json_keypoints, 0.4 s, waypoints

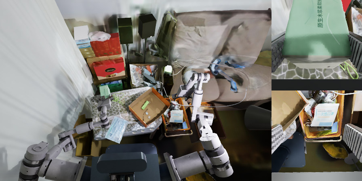R 449 -409 253, -3 3 -100, 0 -100 -3, 81. L 545 198 173, 77 11 -63, 20 -98 7, 66. Camera -20 -42 1331, 47 -2 -88, -4 -100 0
{"right": {"points": [451.7, -411.8, 372.6, 448.4, -358.4, 254.0, 448.9, -459.0, 251.3]}, "left": {"points": [452.3, 185.0, 249.1, 553.0, 155.8, 176.6, 536.2, 239.9, 170.3]}}

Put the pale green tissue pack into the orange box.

{"right": {"points": [451.6, -411.9, 372.5, 448.4, -358.6, 253.9, 448.8, -459.2, 251.3]}, "left": {"points": [447.3, 35.1, 257.7, 527.5, -28.5, 184.4, 542.9, 45.6, 176.4]}}
